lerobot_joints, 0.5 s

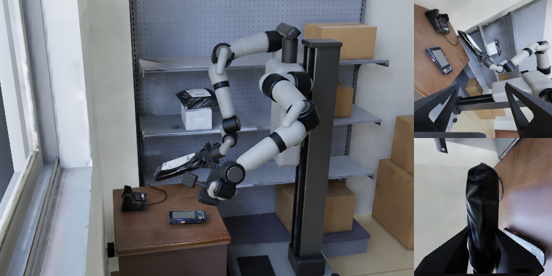R joints -88 -13 -128 -95 -64 -22 -83, 359 -15 187, 83 -28 -48, -45 17 -88, 32. L joints -4 85 -16 -90 69 39 -96, 332 332 271, 6 -99 -14, -36 -15 92, 89. Camera 494 1736 935, -10 -93 -34, -99 11 0
{"right_j1.pos": -87.9, "right_j2.pos": -12.9, "right_j3.pos": -127.5, "right_j4.pos": -95.2, "right_j5.pos": -63.8, "right_j6.pos": -21.8, "right_j7.pos": -82.6, "right_grip.pos": 36, "left_j1.pos": -4.4, "left_j2.pos": 84.8, "left_j3.pos": -15.7, "left_j4.pos": -89.9, "left_j5.pos": 68.9, "left_j6.pos": 38.9, "left_j7.pos": -96.1, "left_grip.pos": 99}

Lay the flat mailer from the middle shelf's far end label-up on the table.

{"right_j1.pos": -68.4, "right_j2.pos": -10.9, "right_j3.pos": -132.6, "right_j4.pos": -88.0, "right_j5.pos": -74.4, "right_j6.pos": -22.9, "right_j7.pos": -89.3, "right_grip.pos": 0, "left_j1.pos": -4.4, "left_j2.pos": 84.8, "left_j3.pos": -15.7, "left_j4.pos": -89.9, "left_j5.pos": 68.9, "left_j6.pos": 38.9, "left_j7.pos": -96.1, "left_grip.pos": 100}
